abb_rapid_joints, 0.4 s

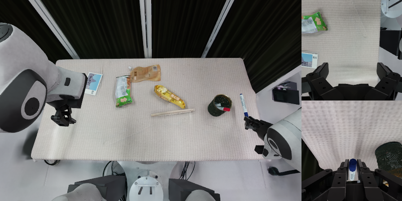R joints -16 6 -21 -152 109 149 -5, 384 -484 87, 66 8 -75, -4 100 7, 15. L joints -1 -40 -1 -153 -1 112 44, 326 237 310, -2 1 -100, -100 1 2, 85. Camera 155 -25 831, 38 2 -93, 5 -100 0
T_ROB_R: MoveAbsJ [-15.6,6.0,-20.9,-152.5,109.1,148.8,-5.2], vmax, fine, tool0;
T_ROB_R: g_MoveTo 14.9;
T_ROB_L: MoveAbsJ [-0.7,-40.4,-1.1,-153.4,-0.6,111.8,43.9], vmax, fine, tool0;
T_ROB_L: g_MoveTo 85.0;

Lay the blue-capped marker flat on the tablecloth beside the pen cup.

T_ROB_R: MoveAbsJ [-16.2,15.3,-21.4,-149.0,120.8,143.2,-19.1], vmax, fine, tool0;
T_ROB_R: g_MoveTo 0.0;
